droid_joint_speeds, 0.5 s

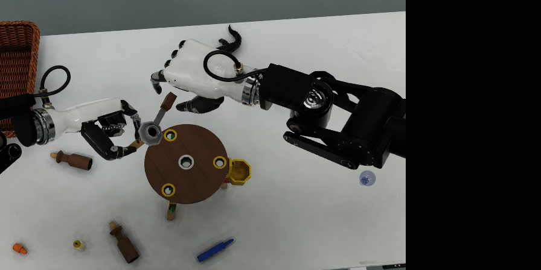R joints 75 -20 1 73 -94 -10 7, 448 37 245, -26 63 -73, 50 73 45, 32, tips -66 114 169, -74 171 184, -68 118 134, -87 121 123, -107 124 112. L joints -66 40 -1 -77 51 -19 -8, 392 98 197, -46 -77 -45, 89 -41 -21, 12, tips 29 118 189, 31 168 199, 38 127 148, 59 132 142, 80 136 135. Camera 102 10 931, 37 -3 -93, -9 -100 0

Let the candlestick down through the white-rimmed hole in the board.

[0.00, 0.03, 0.00, -0.03, -0.01, -0.01, 0.00, 1.00, 0.001, 0.010, -0.005, 0.001, -0.023, -0.002, 0.000, 0.000, 0.000, 0.000, 0.000, 0.000, 0.000, 0.000, 0.000, 0.00, 0.00, 0.00, 0.00, 0.00, 0.00, 0.00, 1.00, 0.000, 0.000, 0.000, 0.000, 0.000, 0.000, 0.000, 0.000, 0.000, 0.000, 0.000, 0.000, 0.000, 0.000, 0.000]
